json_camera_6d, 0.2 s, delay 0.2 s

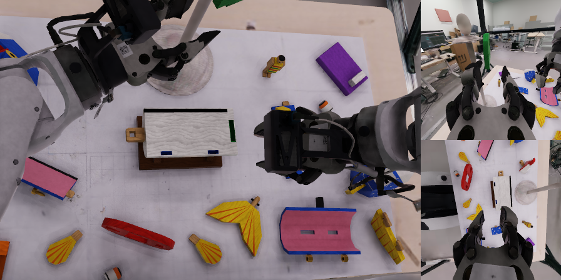R 73 14 687, -78 11 62, 1 -98 18, 36. L -13 -147 603, 85 -48 23, 50 87 -4, 39. Camera 852, 27 -27 -92
{"right": {"position": [0.073, 0.014, 0.687], "rotation": [-0.629, -0.149, -0.763, 0.008, -0.983, 0.184], "gripper": 0.036}, "left": {"position": [-0.013, -0.147, 0.603], "rotation": [0.179, -0.145, -0.973, 0.498, 0.866, -0.037], "gripper": 0.039}}

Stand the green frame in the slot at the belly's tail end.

{"right": {"position": [0.073, 0.014, 0.686], "rotation": [-0.626, -0.149, -0.766, 0.007, -0.983, 0.185], "gripper": 0.035}, "left": {"position": [-0.001, -0.163, 0.613], "rotation": [0.200, -0.174, -0.964, 0.488, 0.871, -0.056], "gripper": 0.038}}
